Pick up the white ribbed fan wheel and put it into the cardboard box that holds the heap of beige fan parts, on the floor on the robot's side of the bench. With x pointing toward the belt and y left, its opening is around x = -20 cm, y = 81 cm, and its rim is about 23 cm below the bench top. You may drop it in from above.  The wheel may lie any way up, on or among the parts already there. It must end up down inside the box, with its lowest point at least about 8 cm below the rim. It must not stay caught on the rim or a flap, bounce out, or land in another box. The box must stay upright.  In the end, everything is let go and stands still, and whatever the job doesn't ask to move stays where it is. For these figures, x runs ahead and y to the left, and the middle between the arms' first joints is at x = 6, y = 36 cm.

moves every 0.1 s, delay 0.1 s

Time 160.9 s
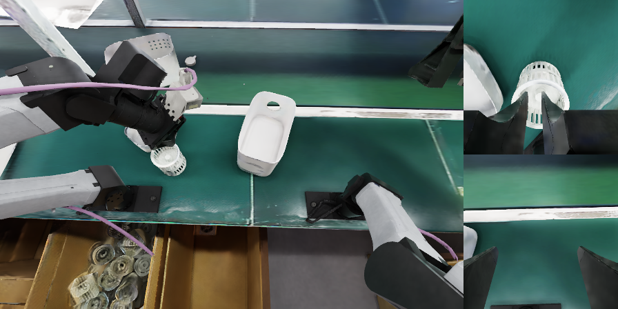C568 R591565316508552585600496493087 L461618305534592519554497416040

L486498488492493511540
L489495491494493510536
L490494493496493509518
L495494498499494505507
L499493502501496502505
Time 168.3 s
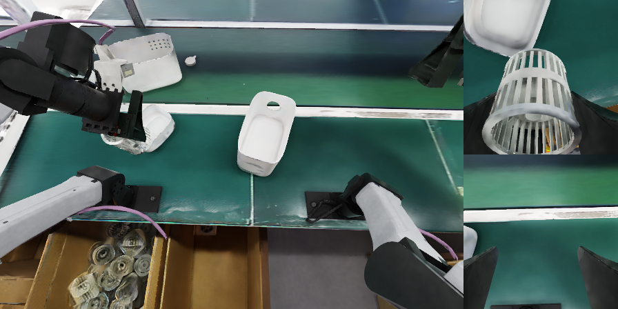C568 R591565316508552585600496493087 L436608310519593533597487481076

L466492507505480499490
L465494505505480500490
L464496503505481500490
L463498499505481501490
L463499497505481501490
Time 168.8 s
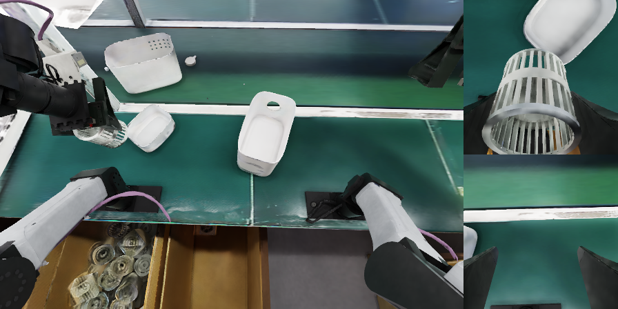C568 R591565316508552585600496493087 L419606312504591541598488515076

L463502494504481501490
L463504492503481501490
L465507487502481502490
L466510483501481501490
L468514477500481501490
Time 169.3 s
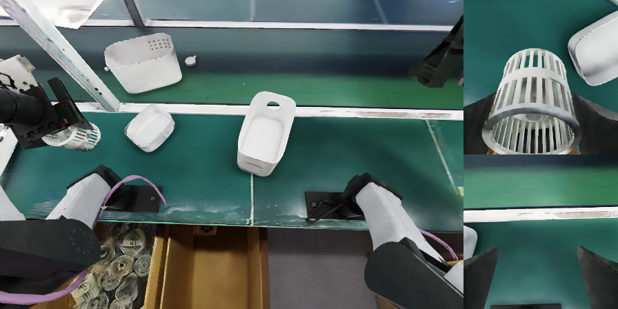C568 R591565316508552585600496493087 L401606308486589543587490548076

L470517474499481500490
L483515482499490499490
L485515481500490499490
L482517476500487499490
L486516480499489499490
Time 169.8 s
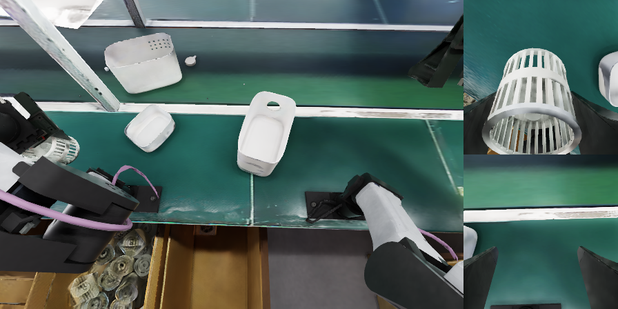C568 R591565316508552585600496493087 L389608298472589537571493570076

L487517478499490499490
L485519473499487498490
L488518476499488498490
L490519476499489498490
L489519471499487499490
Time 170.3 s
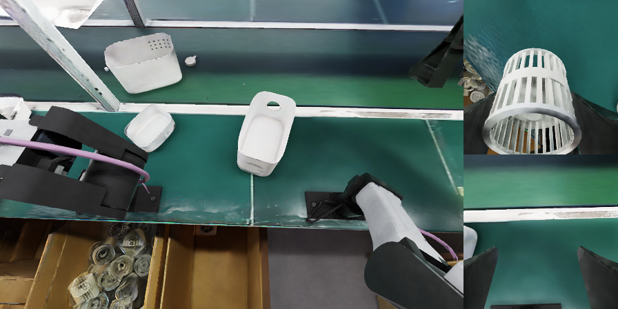C568 R591565316508552585600496493087 L381611288464589528555496583076

L491518474500488498490
L493520472500488497490
L492521469500487498490
L494520471500488498490
L496521471500488498490
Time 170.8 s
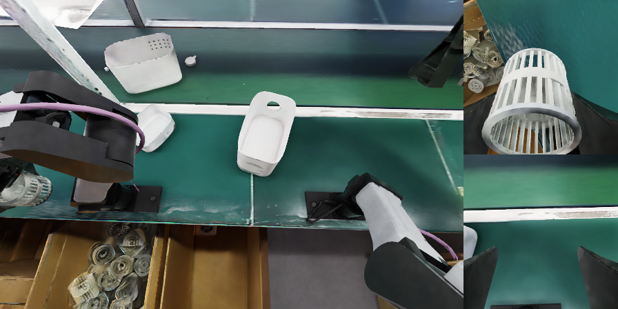C568 R591565316508552585600496493087 L375615274458589516534499594076

L497522468501487499490
L498523469501488499490
L500525469501488498490
L501525469501488499490
L503525468502487499490
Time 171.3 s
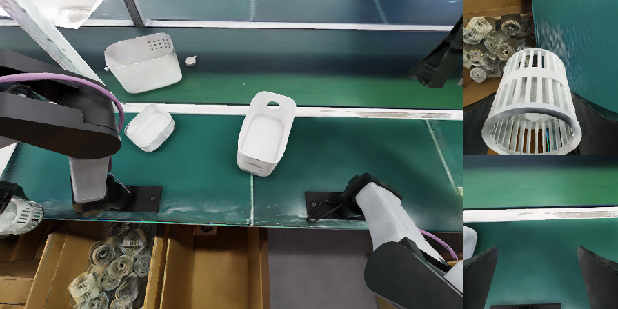C568 R591565316508552585600496493087 L370620258454589505512501599076

L506528469502487499490
L507530470503487499490
L508531472503488499490
L510534473504488499490
L512535475504488500490
